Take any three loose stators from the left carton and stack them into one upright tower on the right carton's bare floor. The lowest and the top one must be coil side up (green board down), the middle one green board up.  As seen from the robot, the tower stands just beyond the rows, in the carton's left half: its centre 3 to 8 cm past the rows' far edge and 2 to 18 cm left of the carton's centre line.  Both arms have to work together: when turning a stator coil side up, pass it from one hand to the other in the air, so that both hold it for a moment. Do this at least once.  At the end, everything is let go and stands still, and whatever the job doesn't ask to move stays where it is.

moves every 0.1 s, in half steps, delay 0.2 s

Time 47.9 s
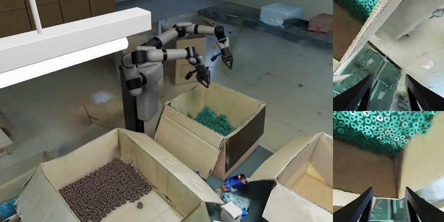C535 R567719640541590489527500596041e467661614 L611719697531588464510535593042e526673755

hold
hold
hold
hold
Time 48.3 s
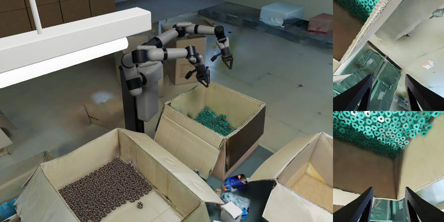C535 R566719640541591488528500596041e468660615 L611719697531588464510535593042e526673755

hold
hold
R507514501
R513528502500504500500
R525562509500508500500
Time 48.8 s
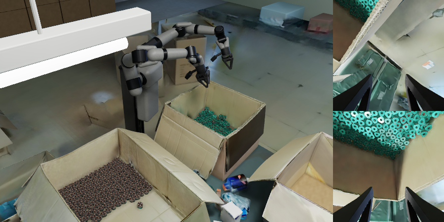C535 R566719640540591488528500596041e469661615 L611719697531588464510535593042e526673755

R535590511501508502500
R543620520503508505500
R552630525504510503500
R556634524504512503500
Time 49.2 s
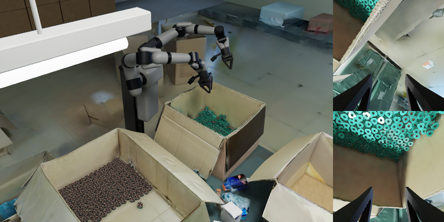C535 R574738641538591485537500593041e480667615 L611719697531588464510535593042e526673755

R555634523502512504500
R554634525502512504500
R551636527504510503500
R550636526504512503500
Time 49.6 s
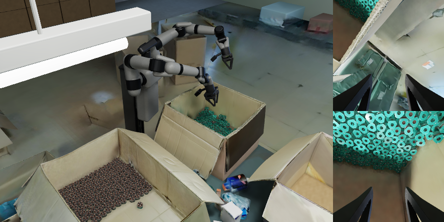C535 R586765644535592482547500588041e496681617 L611719697531588464510535593042e526673755

R552634525502512504500
R546620527504510503500
R539610527504508503500
R530586518
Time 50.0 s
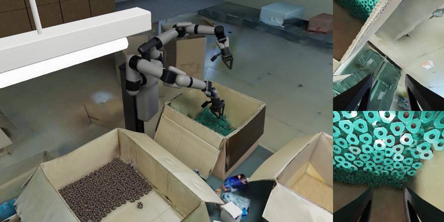C535 R596790646531593480555500584041e509698622 L611719697531588464510535593042e526673755

R522566511503502501500
R515544510
R514530509
R510520510
